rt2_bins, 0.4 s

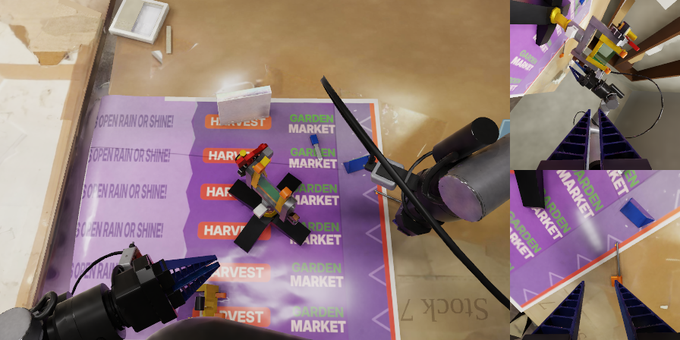R 407 -232 95, 9 16 -98, 94 -33 3, 47. L 224 80 206, 65 -75 -7, 50 36 79, 14. Camera 153 -4 862, 34 7 -94, 21 -98 0

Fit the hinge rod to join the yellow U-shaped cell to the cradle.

0 140 96 114 123 131 138 139 128 128 128 128 128 128 219
